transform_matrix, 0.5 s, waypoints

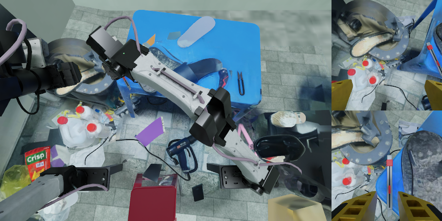R 404 171 92, 44 34 -83, 51 -86 -7, 25. L 328 333 180, 57 12 -81, 20 -98 0, 93. Camera 85 -1 609, 28 -1 -96, -1 -100 1
right matrix: 0.735 0.513 0.443 0.404 0.393 -0.856 0.337 0.171 0.552 -0.073 -0.831 0.092; gripper: 0.025
left matrix: 0.796 0.201 0.572 0.328 0.161 -0.980 0.120 0.333 0.584 -0.003 -0.812 0.180; gripper: 0.093

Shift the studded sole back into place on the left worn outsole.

right matrix: 0.723 0.514 0.462 0.403 0.376 -0.854 0.360 0.170 0.579 -0.087 -0.811 0.117
left matrix: 0.795 0.202 0.573 0.328 0.163 -0.979 0.119 0.333 0.585 -0.002 -0.811 0.180; gripper: 0.094
